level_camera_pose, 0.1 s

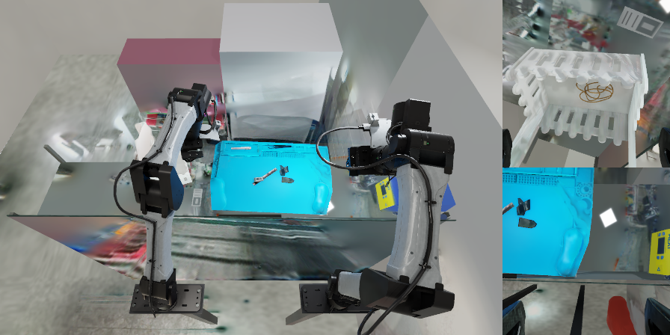R 288 580 380, -2 89 46, 100 1 3, 80. L -221 733 550, -32 94 12, 27 21 -94, 97. Camera 886, 0 84 54, 100 0 0
R572645345498589546600501503080 L445683388468594512527521406097

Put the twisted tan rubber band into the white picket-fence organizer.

R572645345498589546600501504080 L444683388467594511528521406098
